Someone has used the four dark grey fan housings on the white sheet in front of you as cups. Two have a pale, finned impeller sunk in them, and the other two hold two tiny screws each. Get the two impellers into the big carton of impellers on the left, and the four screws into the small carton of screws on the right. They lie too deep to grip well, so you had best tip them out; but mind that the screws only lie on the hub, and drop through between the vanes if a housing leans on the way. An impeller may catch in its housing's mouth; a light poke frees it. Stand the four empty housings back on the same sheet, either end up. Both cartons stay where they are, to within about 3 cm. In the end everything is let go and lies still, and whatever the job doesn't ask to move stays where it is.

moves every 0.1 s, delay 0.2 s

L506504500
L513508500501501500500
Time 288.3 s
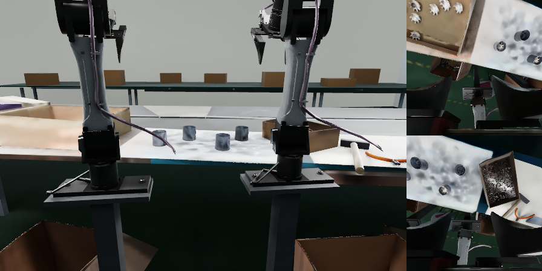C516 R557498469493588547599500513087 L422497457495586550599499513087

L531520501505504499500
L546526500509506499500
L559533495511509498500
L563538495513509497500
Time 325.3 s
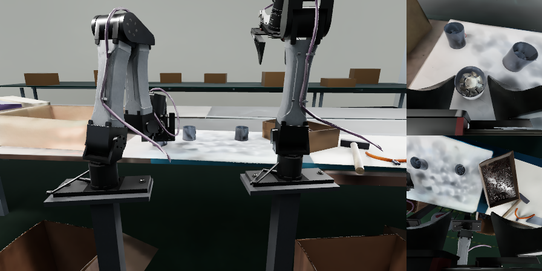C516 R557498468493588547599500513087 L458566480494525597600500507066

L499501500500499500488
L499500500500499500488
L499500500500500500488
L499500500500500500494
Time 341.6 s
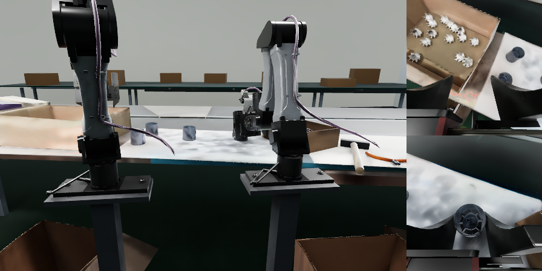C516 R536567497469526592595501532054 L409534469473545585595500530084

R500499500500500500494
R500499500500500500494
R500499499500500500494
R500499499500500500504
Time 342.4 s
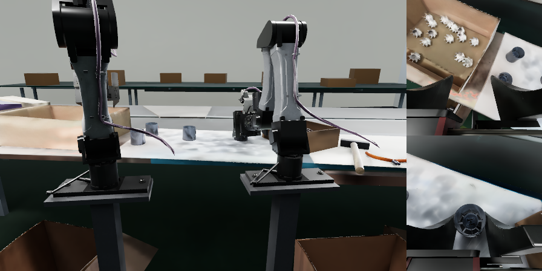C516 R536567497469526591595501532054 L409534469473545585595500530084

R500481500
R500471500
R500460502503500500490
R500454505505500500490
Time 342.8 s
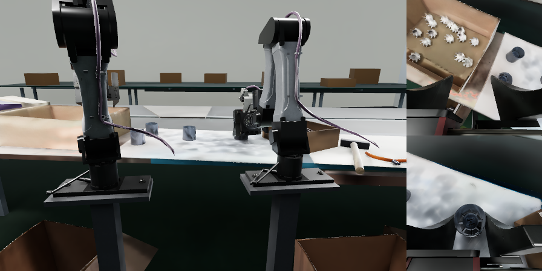C516 R536566496469529591595501532054 L409534470473545585595500530084

R500457508505500500490
R499464507505500500490
R500478506504500500490
R500487505503500500490
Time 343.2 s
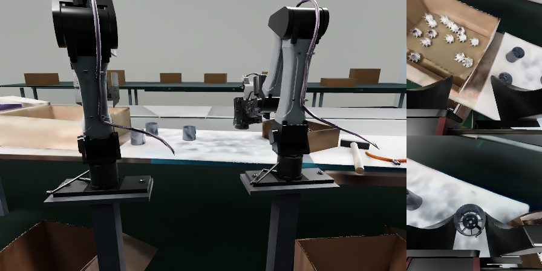C516 R536554496469529591595501532054 L409534470473545585595500530084

R500493505
R500493505
R499492505
R500492505
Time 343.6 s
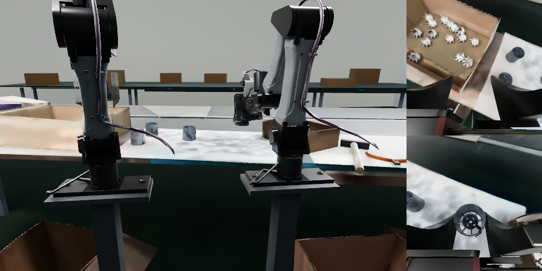C516 R536552496469528591595501532054 L409534470473545585595500530084

R500494504
R500496503
R500498501
hold
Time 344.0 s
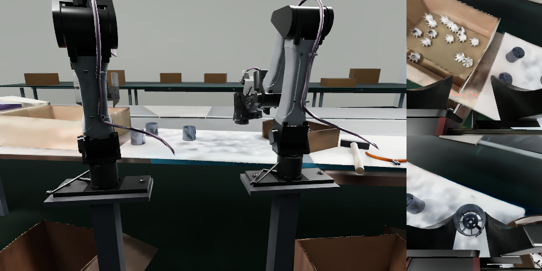C516 R536550497469527591595501532054 L409534470473545585595500530084

hold
R503496499
R507494498
R515487495501498500490
R524483492
R531475489501494500490
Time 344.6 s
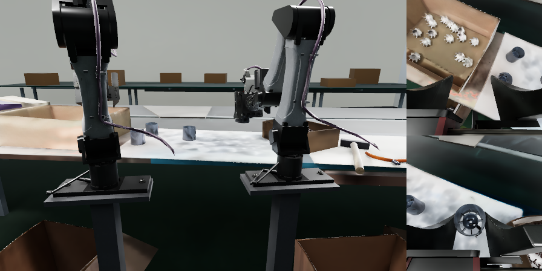C516 R539548497471526592595501530054 L409534470473545585595500530084

R534470486501491500490
R536469485502489500490
R534471484503486500490
R534477483502485500490
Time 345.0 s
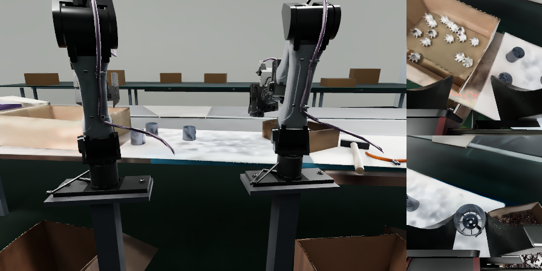C516 R552541493472528592596502528054 L409534470473545585595500530084

R534482481502484500490
R536486481503483499490
R537492481504483499490
R534499483504483499490
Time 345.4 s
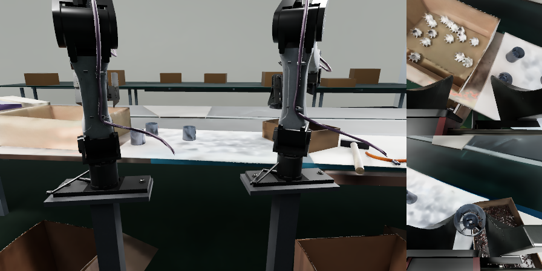C516 R572533487467528590594504533054 L409534470473545585595500530084

R530502485505484499490
R525502489505486495490
R524502492503488491490
R522504494497489482490
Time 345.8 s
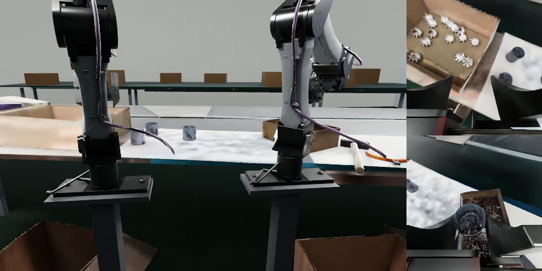C516 R584534482460530586591508540054 L409534470473545585595500530084

R524507497492490474490
R525511498485492464490
R525517497477494458490
R519521495468495454490
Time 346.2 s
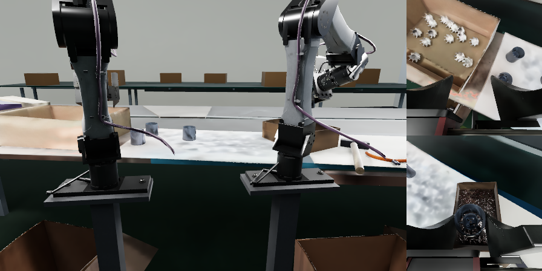C516 R592533479460547579588496547054 L409534470473545585595500530084

R518522492462497450490
R519519489459500447490
R522516485458503446490
R526514483458505446490
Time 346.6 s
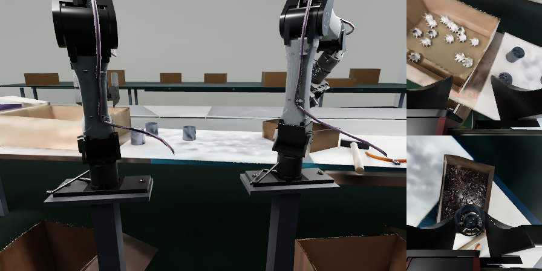C516 R593536479481579559578475558054 L409534470473545585595500530084

R528512482459506447490
R527507482463507451490
R525500484467506453490
R521495487472505458490
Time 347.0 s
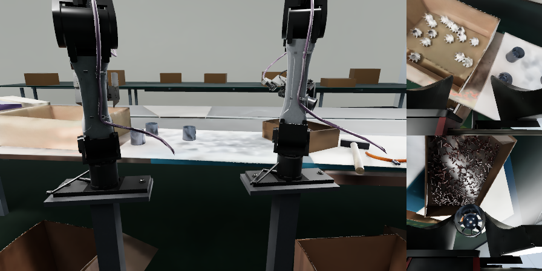C516 R596540478526594523559466573054 L409534470473545585595500530084

R517493490475504461490
R514482493479503465490
R512473495481502468490
R509469498485501473490
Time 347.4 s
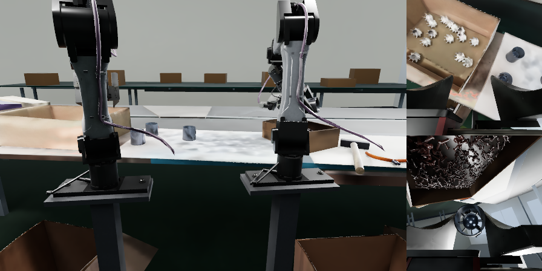C516 R600539474564577493546470584054 L409534470473545585595500530084

R507471500488500477490
R504483501492500484490
R502493502496500489490
R500499502497499493490
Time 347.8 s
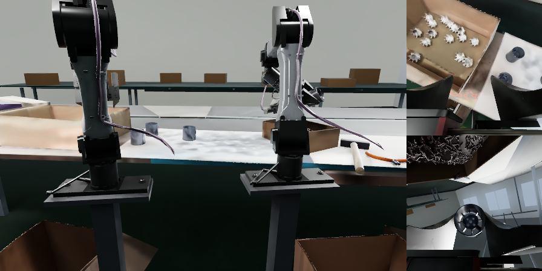C516 R603529473578560484540471587054 L409534470473545585595500530084

R499502501496499496490
R499503501495499497490
R499504501495499497490
R499503501496499498490
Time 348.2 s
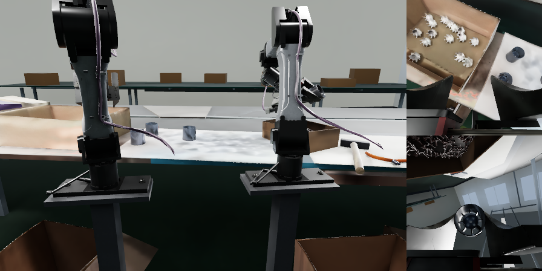C516 R603528473580557484540469586054 L409534470473545585595500530084

R499502501
hold
hold
hold
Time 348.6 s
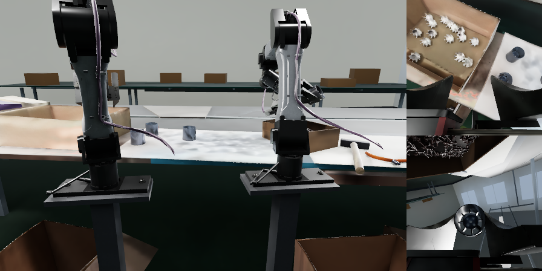C516 R603529474581555483538471588054 L409534470473545585595500530084

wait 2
R499510500504500505490
R499519501508500510490
R497527500515500521490
R495529494518499531490
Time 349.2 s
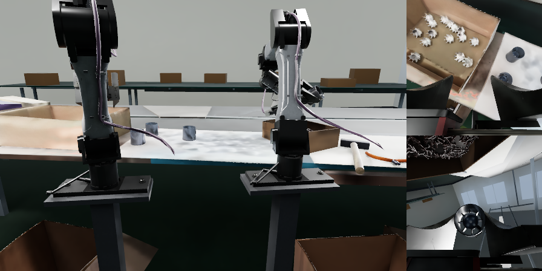C516 R603531476581557486539467586054 L409534470473545585595500530084

R494518493525499540490
R491510495529497546490
R487508500532495550490
R482509504535493553490
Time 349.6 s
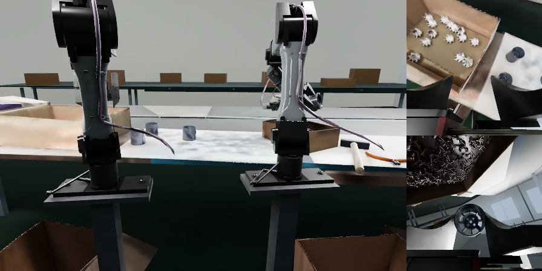C516 R603537475559581503552459575054 L409534470473545585595500530084

R477510507537492555490
R473508509539491556490
R465500514542490556490
R459491518545489555490
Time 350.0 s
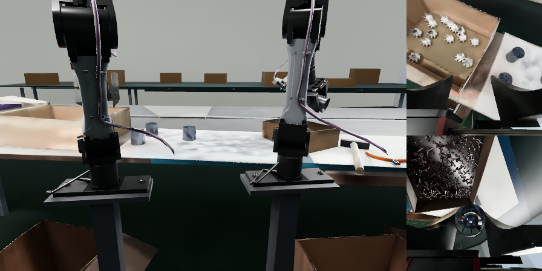C516 R605538474522593530571463560054 L409534470473545585595500530084

R447480524545490553490
R438471526545491551490
R425469528540492547490
R415470525534492545490
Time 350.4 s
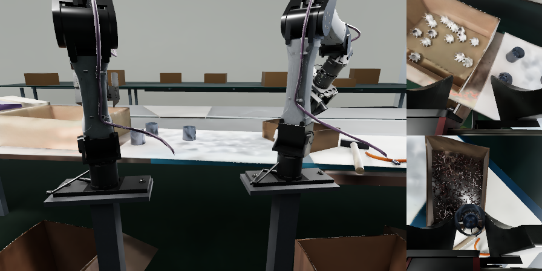C516 R599539479480573565585479549054 L409534470473545585595500530084

R407482520522493539490
R399496515509492535490
R404513512498494529490
R416524512493498521490
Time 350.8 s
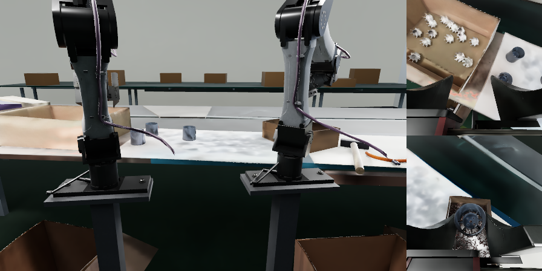C516 R574532494457528586586483549054 L409534470473545585595500530084

R427533515492502514490
R435541518491504509490
R442550518491506507490
R447551518493506504490
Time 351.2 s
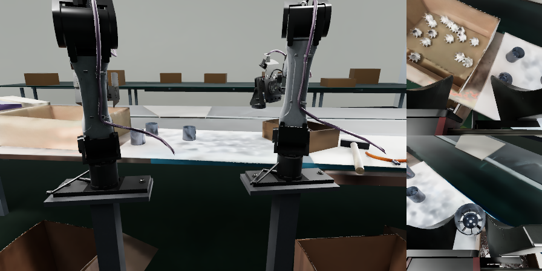C516 R548536501448522582583494555054 L409534470473545585595500530084

R457552515494506503490
R464551512495506502490
R477544508496505501490
R485537505497504501490
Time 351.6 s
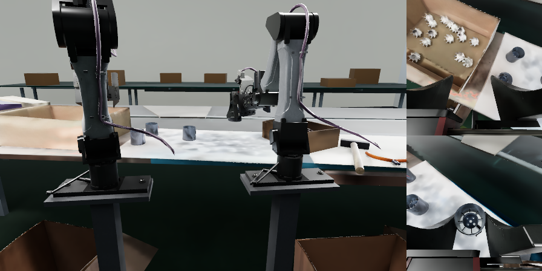C516 R528552508448524582584499554054 L409534470473545585595500530084

R495524504
R498516502
R499507501
R498502500
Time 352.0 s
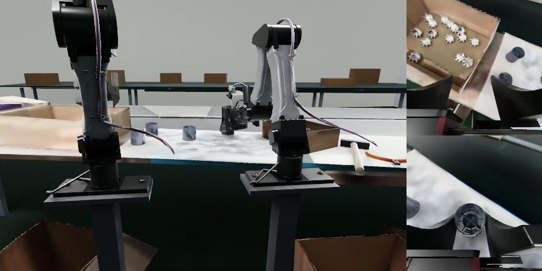C516 R523566510451528583586501550054 L409534470473545585595500530084

R497499499
R497499498
R497499498
R497499498
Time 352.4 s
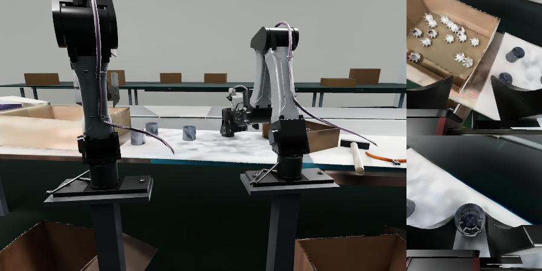C516 R523567510452527584587501549054 L409534470473545585595500530084

R497499498
R497499498
R497499498
R498499498
R498499498
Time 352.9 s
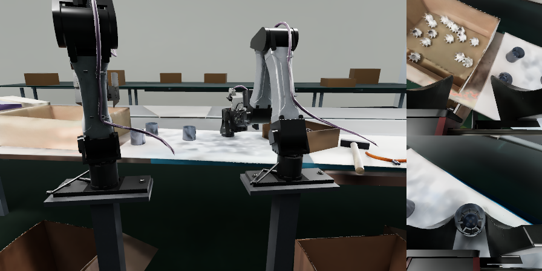C516 R523567511452526584587501549054 L409534470473545585595500530084

R498499498
R498500498
R499500498
R500500498
R500501498
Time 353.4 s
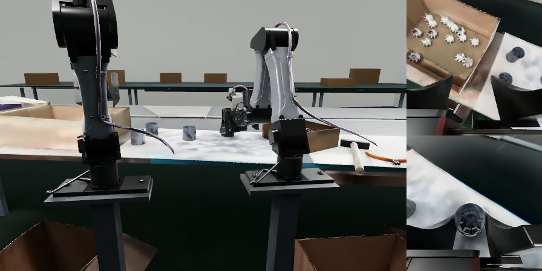C516 R523567511451526584587501550054 L409534470473545585595500530084

hold
hold
hold
hold
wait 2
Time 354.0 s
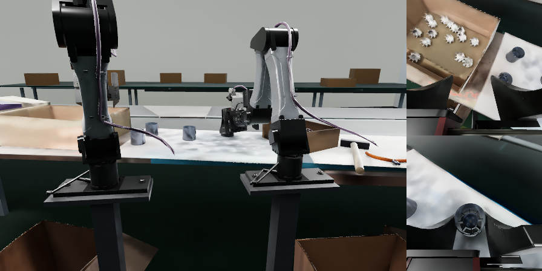C516 R523567510451526583586501550054 L409534470473545585595500530084

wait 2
R500499500500500500532
R500499500500500500532
R500499500500500500521
hold
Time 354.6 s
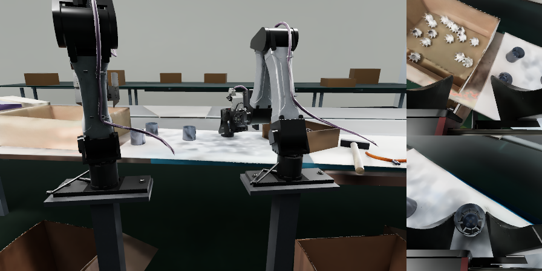C516 R523567510451526583586501550074 L409534470473545585595500530084

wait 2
R500495500
R500491500
R500477501
R500463502
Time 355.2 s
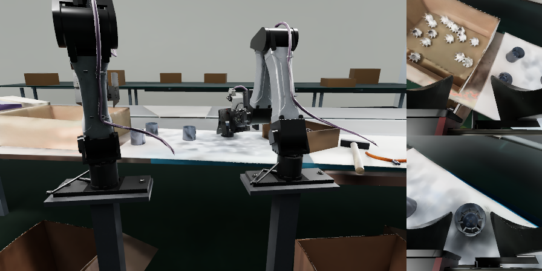C516 R523568510451527583586501550085 L409534470473545585595500530084

R500445504504500501500
R499433506505500501500
R481436500507500501500
R463442493508500501500
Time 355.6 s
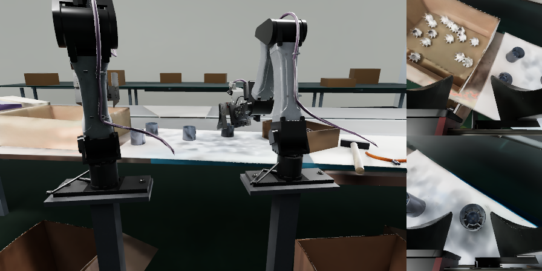C516 R523560507451532581586503550085 L409534470473545585595500530084

R448470482506501501500
R447492478504504501500
R451511475501507500500
R456523473499509499500
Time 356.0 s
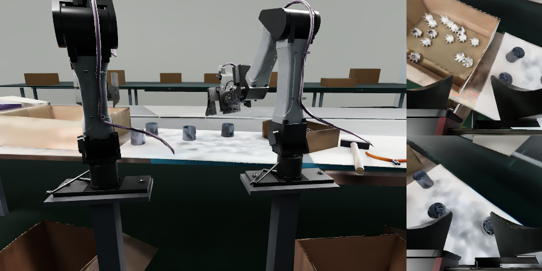C516 R505545500445525580582501557085 L409534470473545585595500530084

R465524480499510499500
R474527484497510498500
R487520492498510498500
R494513497499509499500
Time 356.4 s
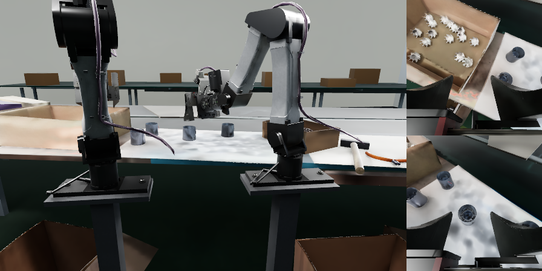C516 R487551490445525580582500557085 L409534470473545585595500530084

R501507502500508499500
R504505504500506499500
R504504505500504499500
R503504504500503499500
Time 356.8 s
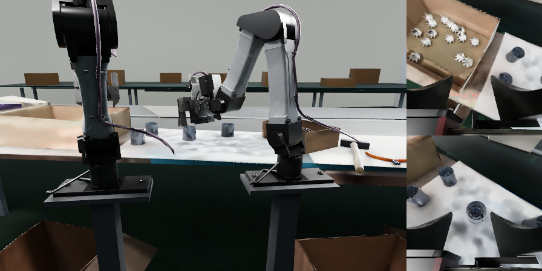C516 R484553488449526582585500553085 L409534470473545585595500530084

R503504504
R503504504
R502503503
R501501503
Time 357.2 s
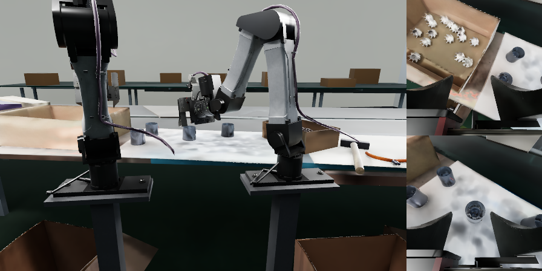C516 R485554488450526583586500552085 L409534470473545585595500530084

R500499502
R499498502
R499498501
R499498501
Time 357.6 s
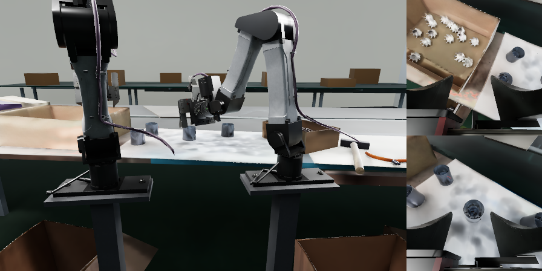C516 R486555488451527583586499551085 L409534470473545585595500530084

R499498501
R499498501
R499498501
R499498501
R499498501
R498506507
R497514512
R496523515
R495527516
R495523515
